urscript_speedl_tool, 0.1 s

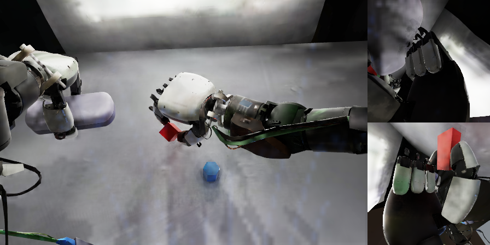R -45 432 281, -41 91 -2, 71 30 -64, 28, tips 18 95 80, 18 41 86, 22 76 16, 40 75 8, 57 72 -1. L -241 365 276, 37 93 3, -11 1 99, 66, tips 31 -114 76, 33 -21 79, 18 -74 12, 32 -73 -2, 46 -74 -15. Camera 483, -4 82 57, 100 5 0

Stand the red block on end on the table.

speedl(in_tool([0.011, -0.006, -0.007, -0.01, -0.38, 0.59]), a=5) # right
rq_move(255) # right
set_thumb([0.000, 0.000, 0.000]) # right
set_index([0.000, 0.000, 0.000]) # right
set_middle([0.000, 0.000, 0.000]) # right
set_ring([0.000, 0.000, 0.000]) # right
set_little([0.000, 0.000, 0.000]) # right
speedl(in_tool([0.000, 0.000, 0.000, 0.00, 0.00, 0.00]), a=5) # left
rq_move(195) # left
set_thumb([0.000, 0.000, 0.000]) # left
set_index([0.000, 0.000, 0.000]) # left
set_middle([0.000, 0.000, 0.000]) # left
set_ring([0.000, 0.000, 0.000]) # left
set_little([0.000, 0.000, 0.000]) # left
